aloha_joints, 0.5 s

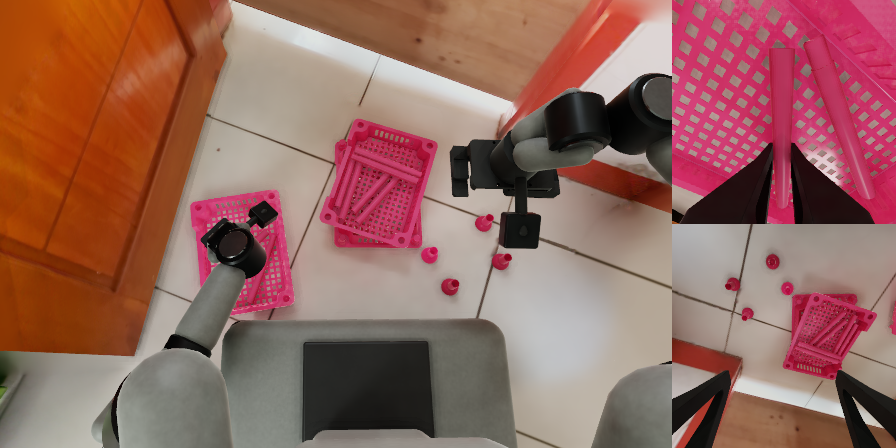R joints -33 67 -29 -126 -21 -51 -90, 361 -173 336, 2 1 -100, 2 100 1, 89. L joints 13 33 -19 -113 -52 68 -69, 340 243 19, 0 0 -100, -70 -71 0, 15. Camera 121 57 942, 30 -2 -95, -1 -100 1
[0.226, 0.581, -0.333, -1.972, -0.907, 1.186, -1.197, 0.16, -0.580, 1.167, -0.514, -2.200, -0.364, -0.895, -1.578, 0.99]

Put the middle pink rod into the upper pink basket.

[0.165, 0.720, -0.411, -2.147, -0.922, 1.327, -1.318, 0.00, -0.580, 1.167, -0.514, -2.200, -0.364, -0.895, -1.578, 0.99]
